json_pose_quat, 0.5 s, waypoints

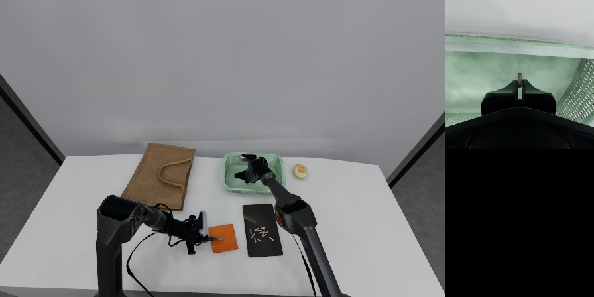R 566 -89 48, 34 13 -93, -8 99 11, 4. L 280 90 48, 10 -62 -78, 99 10 4, 12. Camera -89 -12 989, 67 4 -74, 4 -100 -2
{"right": {"position": [0.566, -0.089, 0.048], "rotation": [0.173, -0.029, 0.983, 0.060], "gripper": 0.004}, "left": {"position": [0.280, 0.090, 0.048], "rotation": [0.258, 0.640, 0.694, -0.205], "gripper": 0.012}}

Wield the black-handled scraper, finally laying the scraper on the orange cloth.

{"right": {"position": [0.567, -0.089, 0.054], "rotation": [0.179, -0.031, 0.982, 0.058], "gripper": 0.000}, "left": {"position": [0.280, 0.091, 0.047], "rotation": [0.253, 0.639, 0.696, -0.207], "gripper": 0.000}}
